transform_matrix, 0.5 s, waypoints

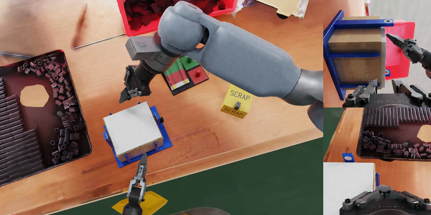R 515 112 129, -8 56 -82, 99 15 0, 0. L 348 89 108, 89 -45 -1, 1 -1 100, 28. Camera 210 80 837, 34 -9 -94, -27 -96 0
right matrix: -0.121 0.989 -0.083 0.515 0.812 0.147 0.565 0.112 0.571 0.001 -0.821 0.129; gripper: 0.000
left matrix: 0.453 0.006 0.891 0.348 0.891 -0.007 -0.453 0.089 0.003 1.000 -0.008 0.108; gripper: 0.028

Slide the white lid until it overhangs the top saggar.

right matrix: -0.122 0.989 -0.085 0.488 0.812 0.148 0.564 0.108 0.570 0.000 -0.821 0.114
left matrix: 0.453 0.006 0.891 0.361 0.891 -0.007 -0.453 0.090 0.004 1.000 -0.009 0.107
